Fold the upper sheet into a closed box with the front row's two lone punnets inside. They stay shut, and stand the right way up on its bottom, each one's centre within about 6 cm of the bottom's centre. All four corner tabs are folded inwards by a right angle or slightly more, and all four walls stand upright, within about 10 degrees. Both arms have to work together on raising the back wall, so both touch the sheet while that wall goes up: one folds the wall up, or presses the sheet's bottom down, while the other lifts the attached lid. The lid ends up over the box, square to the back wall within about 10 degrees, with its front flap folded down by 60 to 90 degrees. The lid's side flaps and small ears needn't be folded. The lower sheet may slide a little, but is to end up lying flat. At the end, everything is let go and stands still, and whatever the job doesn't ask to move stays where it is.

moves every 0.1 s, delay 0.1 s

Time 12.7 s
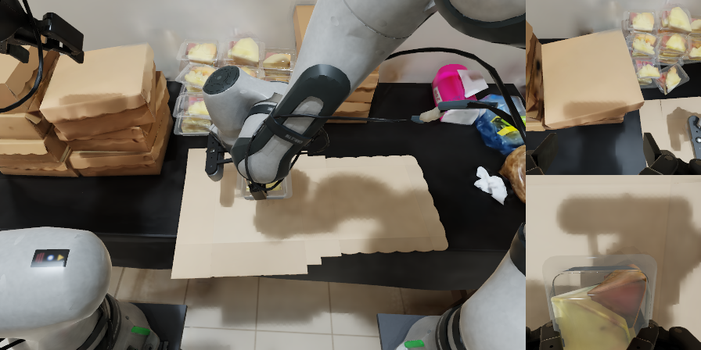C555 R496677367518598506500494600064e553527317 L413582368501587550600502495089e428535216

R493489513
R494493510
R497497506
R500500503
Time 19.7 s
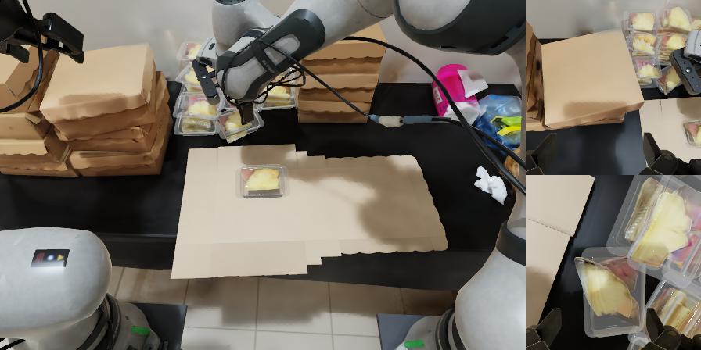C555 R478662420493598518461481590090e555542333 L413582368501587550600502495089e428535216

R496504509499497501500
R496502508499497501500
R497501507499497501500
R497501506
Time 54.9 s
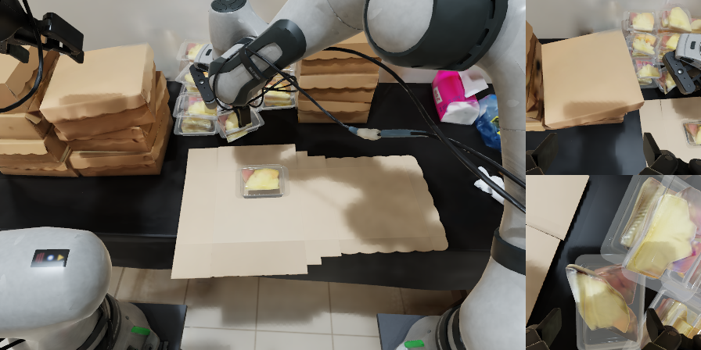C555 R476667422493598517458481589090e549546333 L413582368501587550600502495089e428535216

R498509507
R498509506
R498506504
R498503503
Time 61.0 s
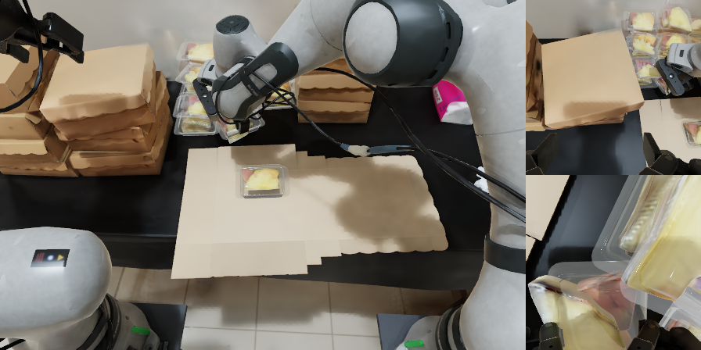C555 R474680425491598517456481588065e547555338 L413582368501587550600502495089e428535216

R507501491
R507501491500501499514
R507501491500501499513
R507501491500501499513
R506500493500501500508
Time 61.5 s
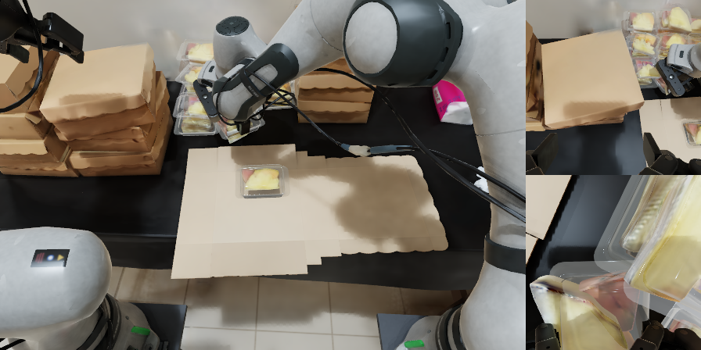C555 R474681425491598517456481588074e547555337 L413582368501587550600502495089e428535216

R504495496
R502492498
R501492499
R500494501
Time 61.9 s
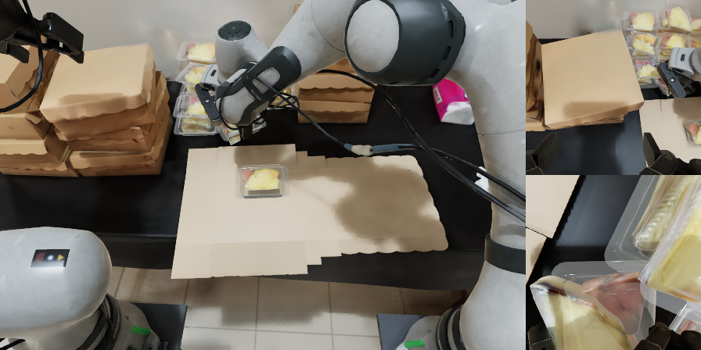C555 R476681423492598517456481588078e547554337 L413582368501587550600502495089e428535216

R500496501
hold
hold
R500503500496500498500
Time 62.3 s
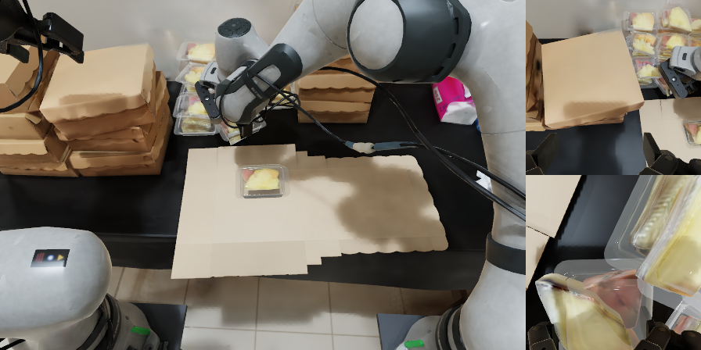C555 R476680423492598518456481588078e547553337 L413582368501587550600502495089e428535216

R499505500492500497500
R498506500489500495500
R495508501488500496500
R492510503490499498500
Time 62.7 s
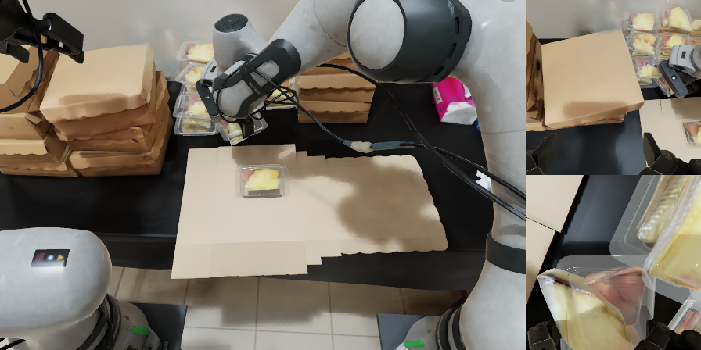C555 R478679422497599513457487589078e547553337 L413582368501587550600502495089e428535216

R490511504493498500500
R490511504495498502500
R490509503496498502500
R490507502497497502460
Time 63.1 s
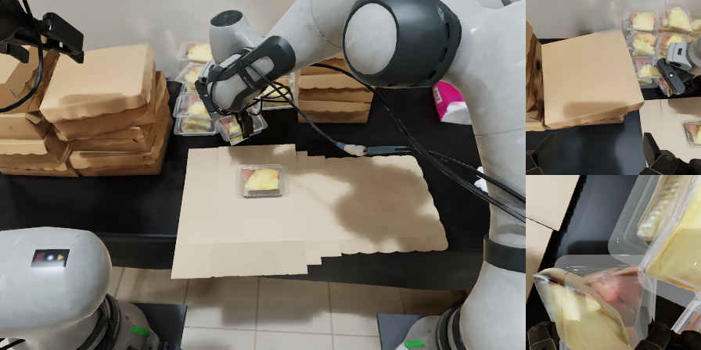C555 R478681422499600508458492590078e547556338 L413582368501587550600502495089e428535216

R491505502497497502460
R491503503498498502460
R494502503498499501460
R495503503499499501460
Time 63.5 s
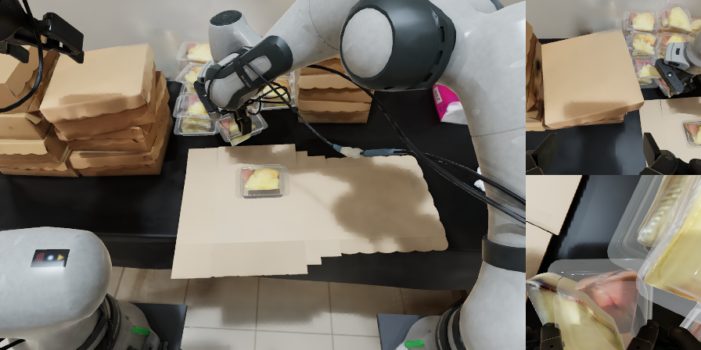C555 R477681422499600505456495590063e546558339 L413582368501587550600502495089e428535216

R496503503500499501460
R497503502501500501460
R498503501
R498503501
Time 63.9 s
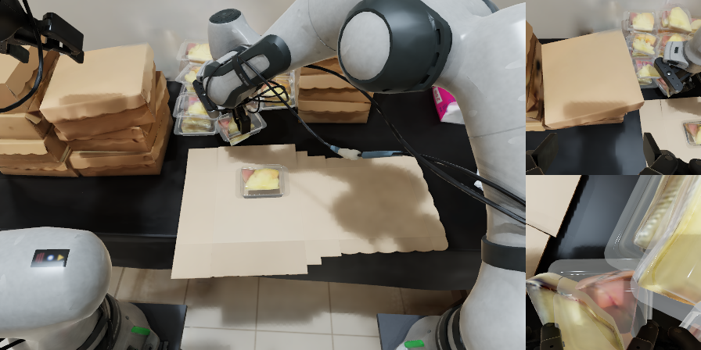C555 R476681423498600505456495590063e546559339 L413582368501587550600502495089e428535216

R498503501
R498503501
R498503501
R498503501
R498503501
R498503501
R498503501
R498503501
R498503501
R498503501
R498503501
R498503501
R498503501
R498503501
R498503501
R498501501
R498499501
R499496500
R499493499
R500488498
R500483497
R502477496
R505472495
R507474496
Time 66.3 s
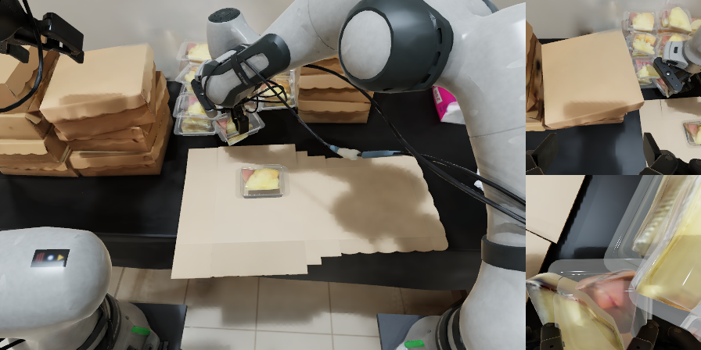C555 R475680422497600504456495590063e546559339 L413582368501587550600502495089e428535216

R509477495
R510482493
R511485491
R511486491
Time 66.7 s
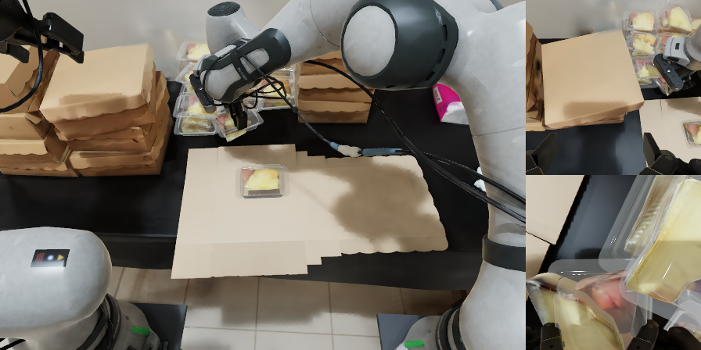C555 R474678423496600505456493590063e547557339 L413582368501587550600502495089e428535216

R511486491
R510487492
R508490493
R506495494
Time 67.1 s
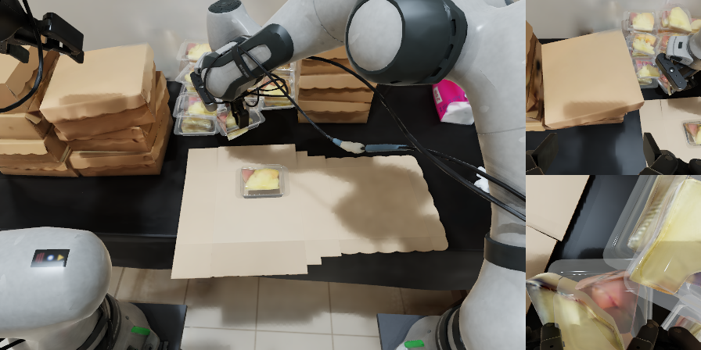C555 R476674422497600506456493589063e547555338 L413582368501587550600502495089e428535216

R504500495
R502503498
R500503500
R499503503
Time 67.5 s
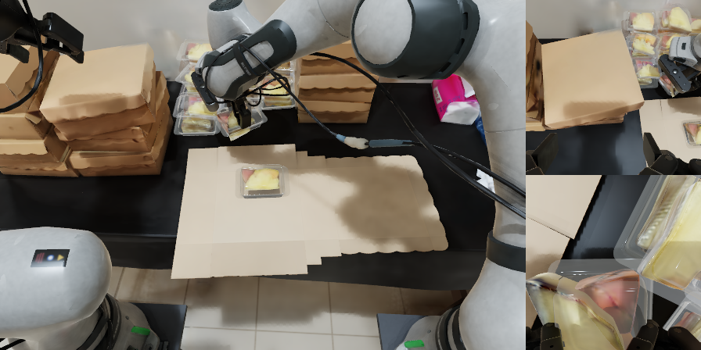C555 R477674420498600505455494589063e548552337 L413582368501587550600502495089e428535216

R498501504
R498501504
R497501503
R497501503
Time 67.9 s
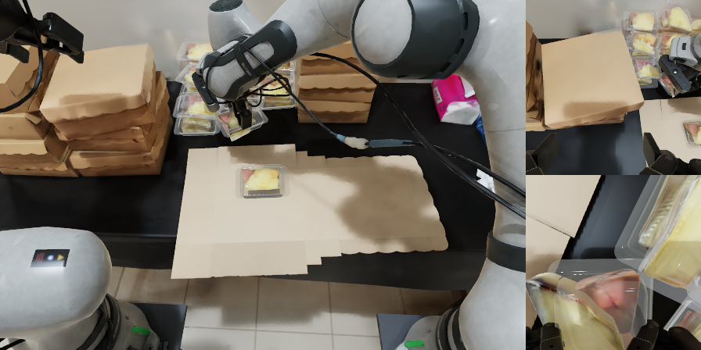C555 R477674420498600505456495590063e548552337 L413582368501587550600502495089e428535216

R497501503
R497501503
R497501503
R497501503
R497502502
R498502502
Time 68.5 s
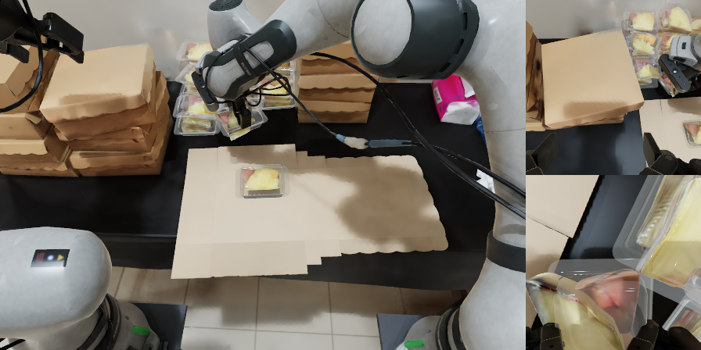C555 R477673420498600505456494590063e548552337 L413582368501587550600502495089e428535216

R499503501
R499502501
hold
hold
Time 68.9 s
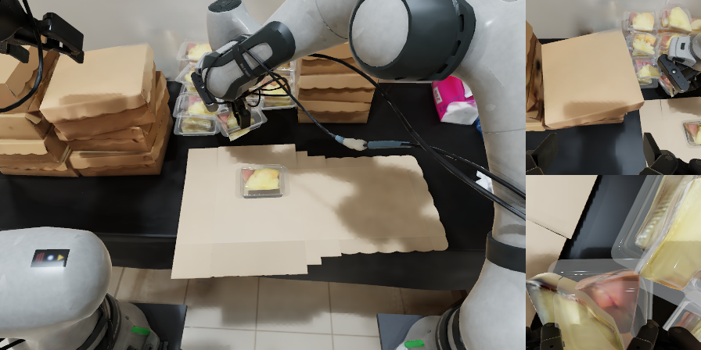C555 R477674421498600505456494590063e548553337 L413582368501587550600502495089e428535216

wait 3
R501488496
R501476493
R504462477
R507452460499502500490
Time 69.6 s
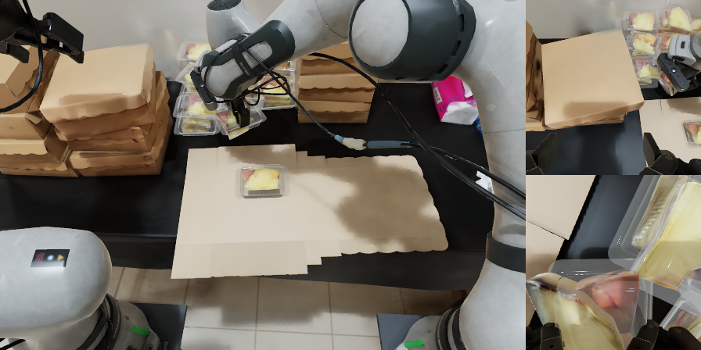C555 R476672421497600506456493590063e548551336 L413582368501587550600502495089e428535216

R513459445498504499490
R519471437498506499490
R524483434498507499490
R525491434499508499490
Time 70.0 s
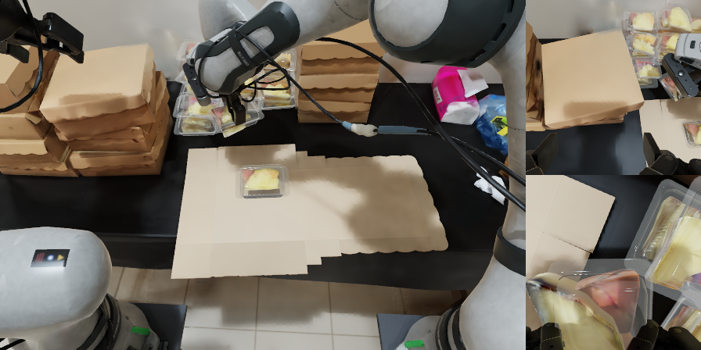C555 R475662411497600507460493591063e550541330 L413582368501587550600502495089e428535216

R525493434499508499490
R525492435499508500490
R524491436499508500490
R524490437499508500490
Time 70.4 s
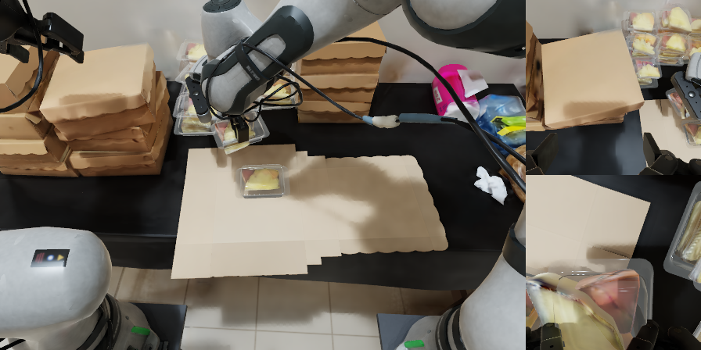C555 R479662394498600506468494595063e552531321 L413582368501587550600502495089e428535216

R524490437500508499490
R520490452500506499490
R519491452500506499490
R519491451500507499490
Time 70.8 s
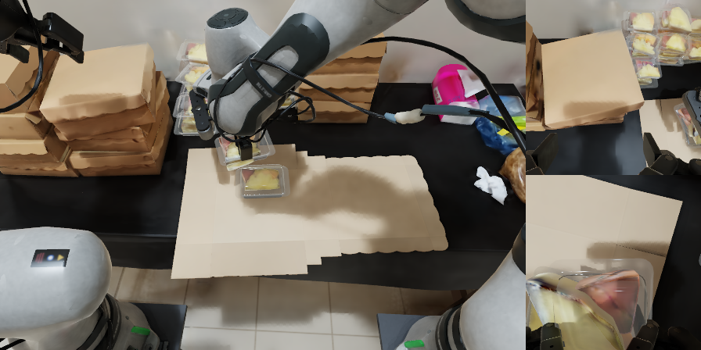C555 R482661382498600505475494597063e554525315 L413582368501587550600502495089e428535216

R520492445500507500490
R521492441500508499490
R522492439501508499490
R523491440501508499490
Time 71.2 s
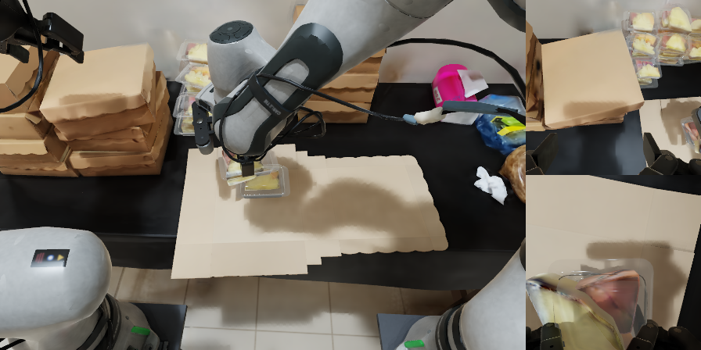C555 R485661370498600505482495598063e555520308 L413582368501587550600502495089e428535216

R523498442501508499490
R523505445501508499490
R522510450501508499490
R519508463501506499490
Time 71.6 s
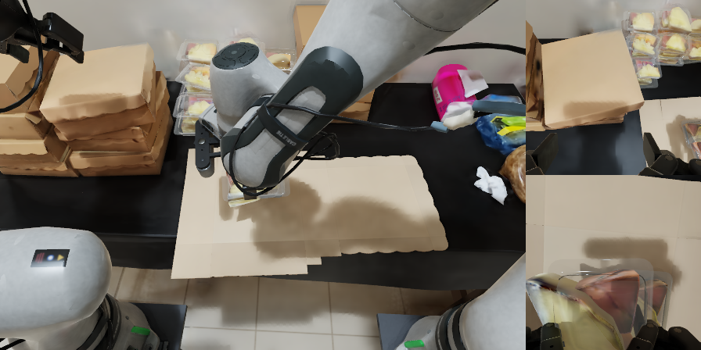C555 R488661355499600505490495599063e557516300 L413582368501587550600502495089e428535216

R515512476501504499490
R513514486502503499490
R511517491
R510519492
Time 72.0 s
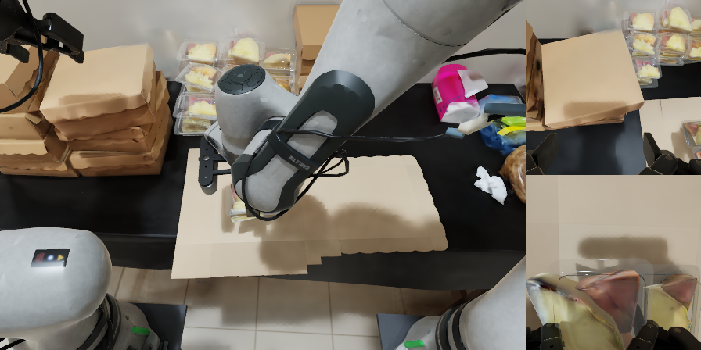C555 R490665349499600506496494600063e556515298 L413582368501587550600502495089e428535216

R508519493500501499490
R507517493
R506515494
R505513495
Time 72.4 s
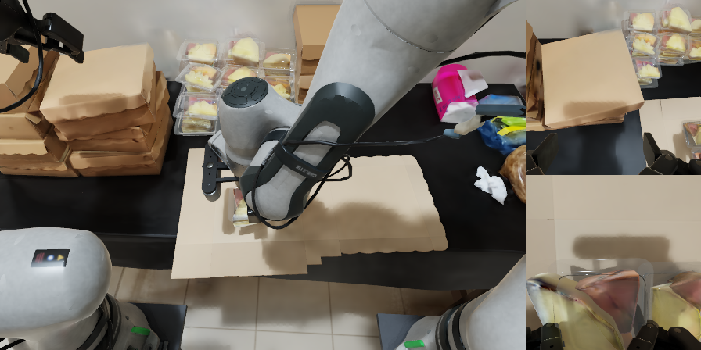C555 R491670348499600506498494600063e555517301 L413582368501587550600502495089e428535216

R505512495
R505512495500500499490
R504509496
R504506496
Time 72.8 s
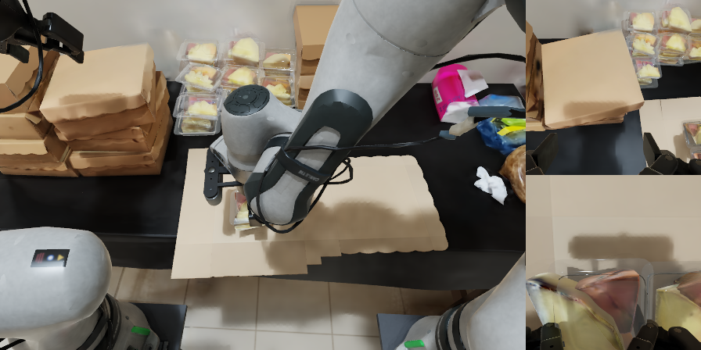C555 R491673347499600506499494600063e553518303 L413582368501587550600502495089e428535216

R503503497
R503502498
R503501498
R503502497
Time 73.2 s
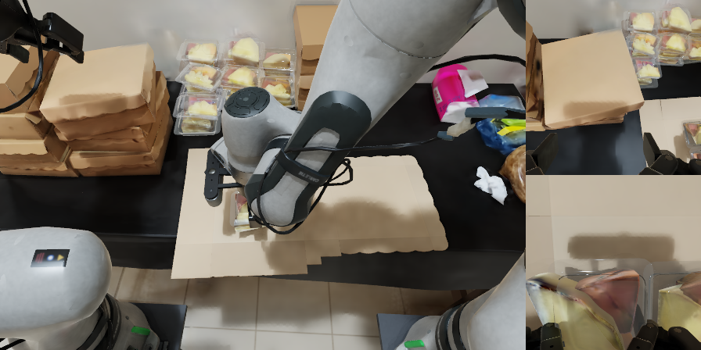C555 R491674347499600506499494600063e553519304 L413582368501587550600502495089e428535216

R503502497
R503501497
R503501498
R503500498
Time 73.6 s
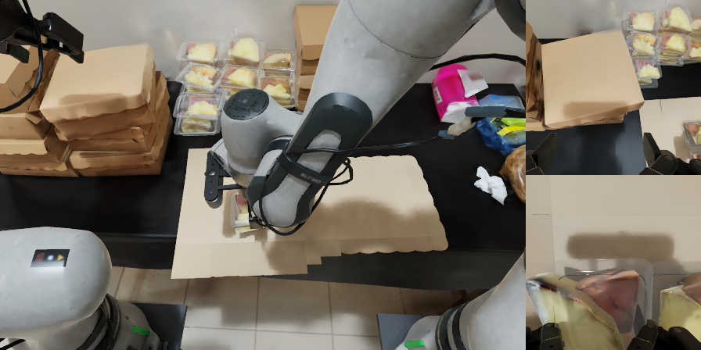C555 R492674347500600506498494600063e553519304 L413582368501587550600502495089e428535216

R503500499
R502499499
hold
hold
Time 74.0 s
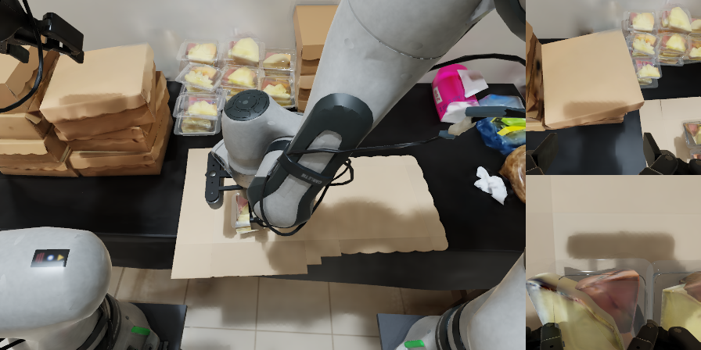C555 R492674346500600506498494600063e553519304 L413582368501587550600502495089e427535216

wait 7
R501502500 L508506506499507504460
R501506500 L515512513499514508460
R501510500 L522518519498520512460
R500512500 L525522524498524514460
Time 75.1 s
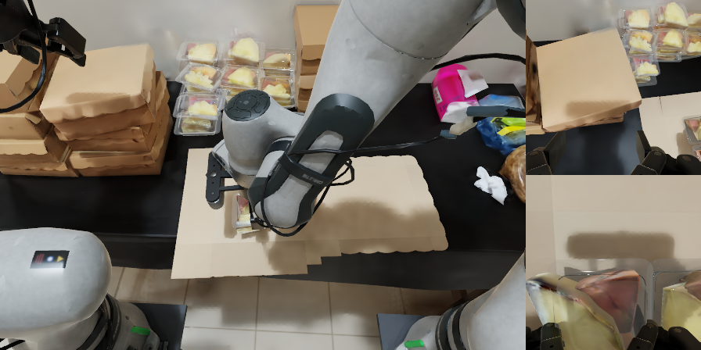C555 R493674346500600506498494600063e553519304 L416583369501587549599505488072e426534218

R498513500 L526524525498525514460
R496514499 L526525526498526514460
R496514499 L525524526499526514460
R495513500 L525523526499526514461
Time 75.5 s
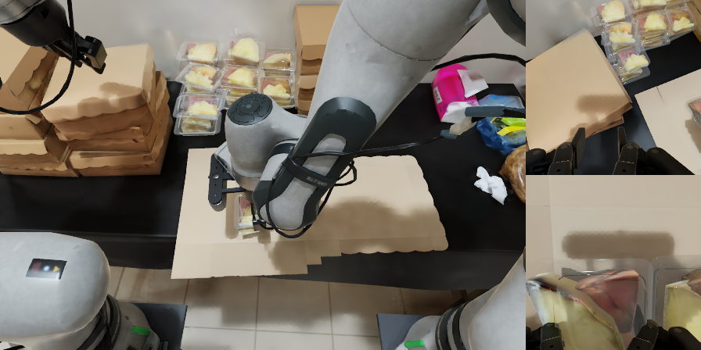C555 R493676346500600506498494600063e552519304 L423590375501589546592517464034e421527225

R495512501 L525521526499526514471
R495510501 L525521526499526514480
R495509502500500501520 L525520527498526514490
R495508502500500501520 L526520527498526514500
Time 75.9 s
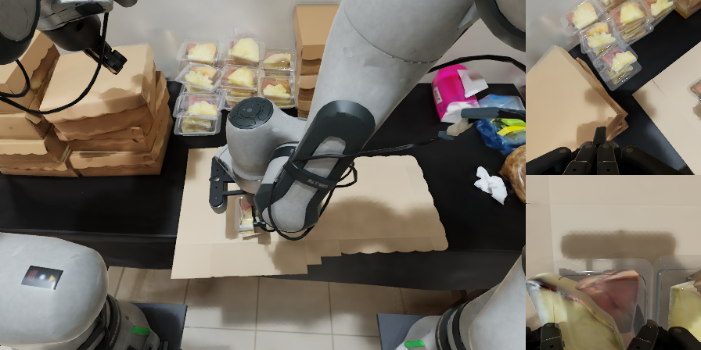C555 R494677346500600506498494600063e552520305 L430596381501589545577528442000e417520234

R495499501500500500520 L526520528498526513500
R495490499499500500514 L526521528498526513500
R496475498499500500505 L524519526499524512500
R497461497 L521518524499522511500
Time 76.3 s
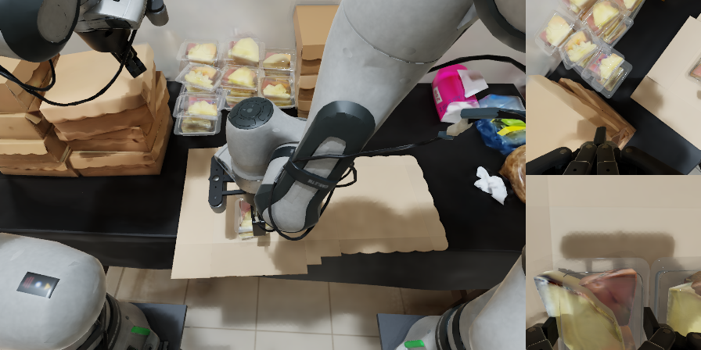C555 R493677346499600507498493600084e552519304 L438602387501591542556535425000e416514246

R501452496 L519516522499520509500
R506454491 L520516522499522510500
R509461485500498498500 L523518524499524511500
R515476481498503498460 L525520525499526511500
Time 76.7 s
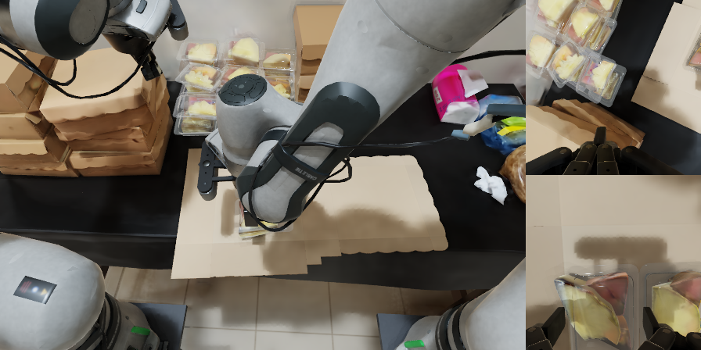C555 R490665346498600507500493600084e556515296 L444607392500591540536538415000e417510256

R519488480496509497460 L526522525498526511500
R522495482495514497460 L527523525498527511500
R521498484495517497460 L527523524498527511500
R520499484495519497460 L528524522499527511500
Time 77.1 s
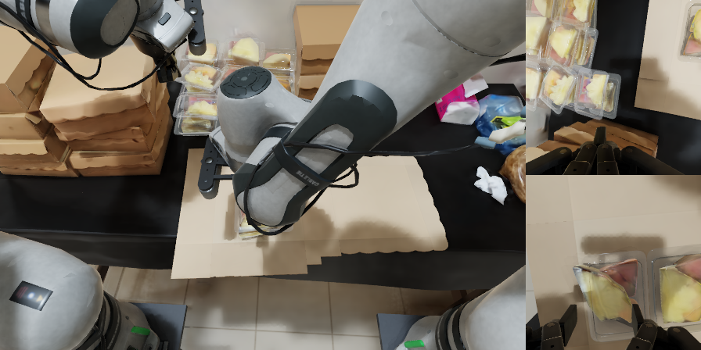C555 R493660341500600505509495599058e559512289 L452613397500592538509538408000e419508268

R519499483495520497460 L528524520499527511500
R518498483495521497460 L529524517499528511500
R518498482495521496467 L529523515498528511500
R517497482496521496476 L530523513498528511500
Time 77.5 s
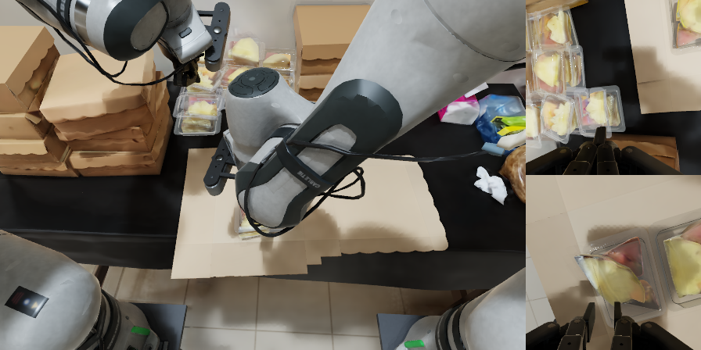C555 R498661337503600501529498596020e561511286 L460620401500593536481535408000e423507279

R517497482496520496485 L530523512499528510500
R517498482496520496495 L531523510499528510500
R517498482496520496500 L531523508499528510500
R517499482496521495500 L532523506499528510500
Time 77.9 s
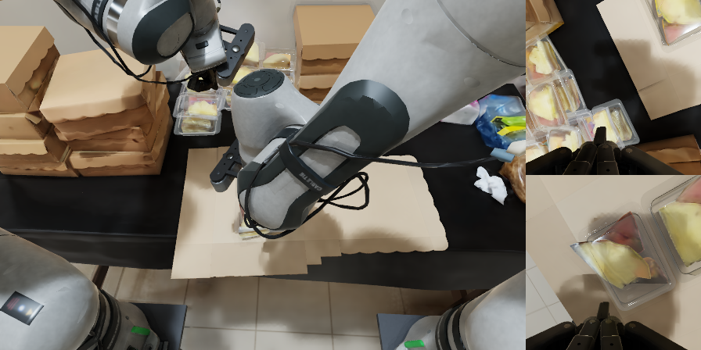C555 R503661333506600497548500588000e562510284 L469626403500594533454530416000e427508288

R516500482496521495500 L533523505499528510500
R516501482496521495500 L534523504499528510500
R515502482496520495500 L534523504499528509500
R515504482496520495500 L533523504499528509500
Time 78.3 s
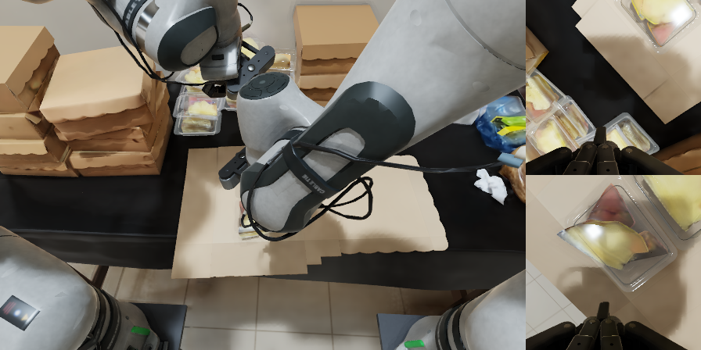C555 R507661330509599493565499576000e563510282 L479633403499595531431522431000e431509295

R515505482496520495500 L533523504499528509500
R515506482497520495500 L533523505498529509500
R514506482497521494500 L533523505498529509500
R514507483497521494500 L533523505498529508500
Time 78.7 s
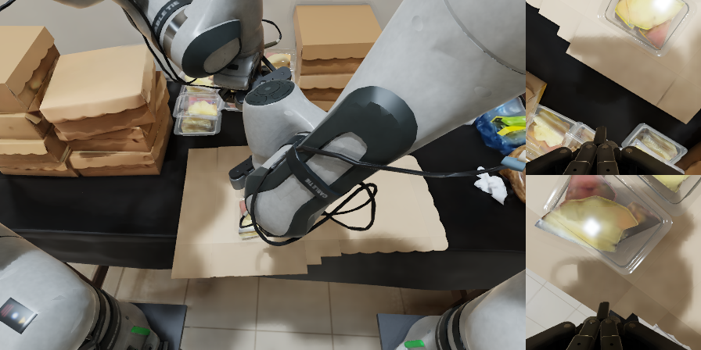C555 R511663326512599489579497562000e563509282 L488639403499596529413514452000e436512301

R513508483496521494500 L533523504498529508500
R512510484496520494500 L533523503498529508500
R511511484496520494500 L532524503499529509500
R510512484496519494500 L534527503499523507500
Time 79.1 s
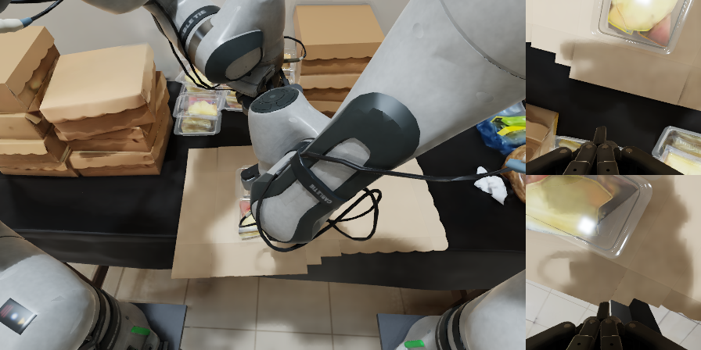C555 R515665322514598486589493544000e563510282 L498645403500596527403506478000e441515308

R509513485496518494500 L536530504499518506500
R507511487496515495500 L532528504499513504500
R506511488496514495500 L531532504500509503500
R506510489496513495500 L529535505500506502500
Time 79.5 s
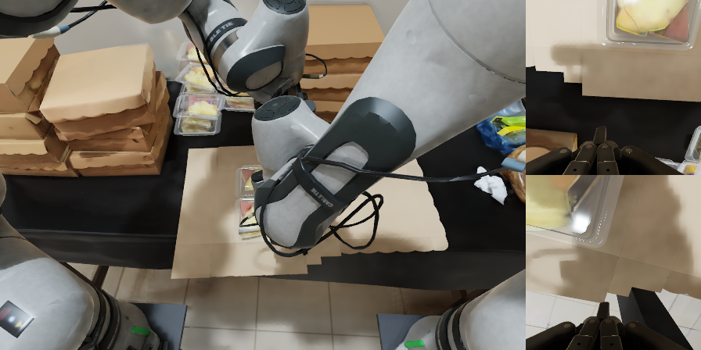C555 R517668319517597483595489529000e562510284 L508653403500597525400501494000e447520315

R506510489496513495500 L530539505501503501500
R505508490496510496500 L524531506
R506509491497510496500 L522535506
R507509491497511495500 L520538507
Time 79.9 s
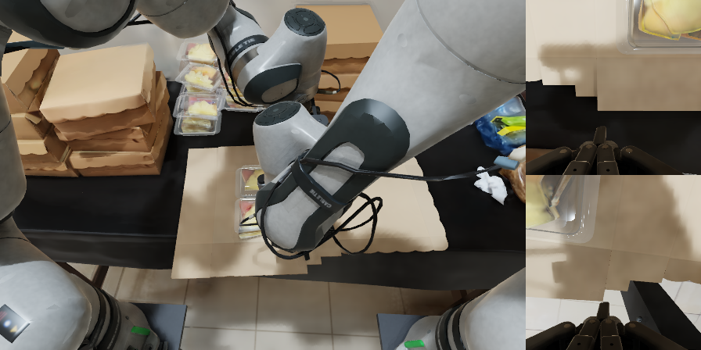C555 R519670317518596481597486518000e561511286 L516663402499597524400500498000e453526321

R507510490497512495500 L520542508
R506508492497509496500 L517535507
R511514487497508496500 L511531506
R515519484497508496500 L506525506
